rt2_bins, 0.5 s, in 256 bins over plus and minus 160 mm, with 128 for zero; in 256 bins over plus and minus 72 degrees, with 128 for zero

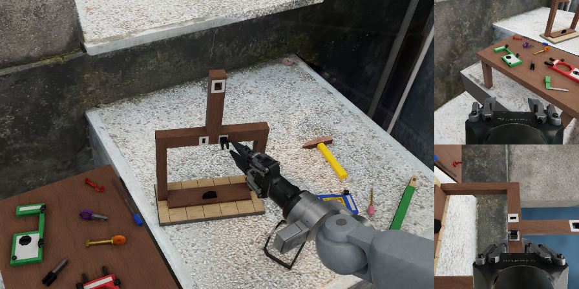R 679 -124 199, 81 58 2, -1 -2 100, 25. L 314 434 124, 73 -35 -59, -42 -91 2, 60. Camera 2 3 869, 71 -10 -69, -7 -100 7

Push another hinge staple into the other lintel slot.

0 94 51 125 123 138 108 190 180 76 103 129 126 121 182
